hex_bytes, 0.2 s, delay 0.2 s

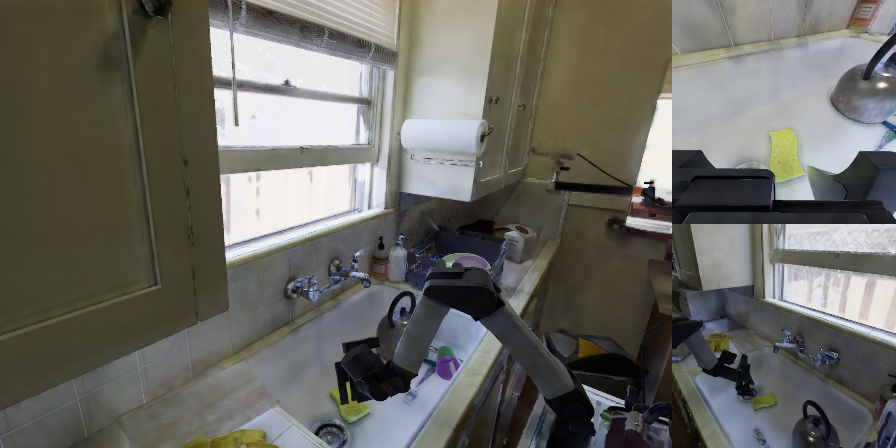R 71 691 757, -26 52 82, 95 -2 31, 74. Camera 612, 1 28 96, 100 -3 0

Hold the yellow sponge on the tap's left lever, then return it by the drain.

7F58037FD800800800000
